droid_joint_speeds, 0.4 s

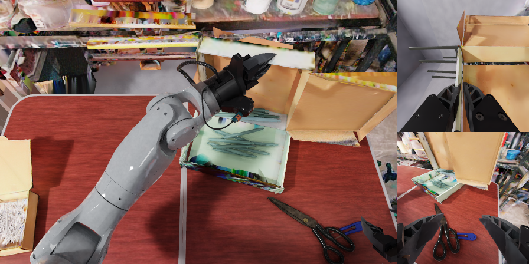R joints -130 -76 151 -121 9 28 71, 250 -416 166, 75 29 -59, 35 -94 -1, 79. L joints 54 -80 -50 -87 56 -17 -11, 547 -161 361, 54 -83 13, 8 -11 -99, 4. Camera 103 -4 835, 48 0 -88, 0 -100 0

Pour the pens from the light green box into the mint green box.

[0.00, 0.00, 0.00, 0.00, 0.00, 0.00, 0.00, 0.00, 0.24, 0.11, 0.07, -0.10, 0.45, 0.02, 0.63, 1.00]
